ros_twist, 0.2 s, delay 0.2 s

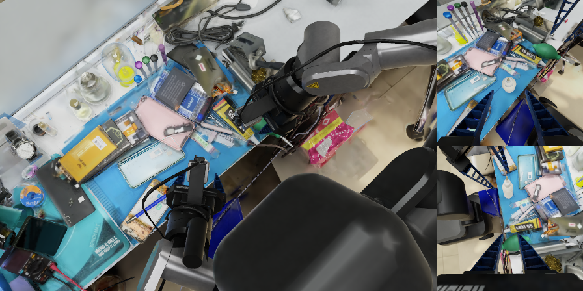R 280 -224 121, 8 39 -92, 98 -20 0, 32. L 285 -50 81, 47 -54 -71, -75 -66 0, 67. Camera 155 13 1157, 14 -13 -98, -68 -73 0

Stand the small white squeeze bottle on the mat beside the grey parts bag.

right_twist: {linear: {x: 0.000, y: 0.000, z: 0.000}, angular: {x: 0.00, y: 0.00, z: 0.00}}
right_gripper: {position: 0.032}
left_twist: {linear: {x: -0.018, y: 0.021, z: 0.030}, angular: {x: 0.00, y: 0.00, z: 0.00}}
left_gripper: {position: 0.067}
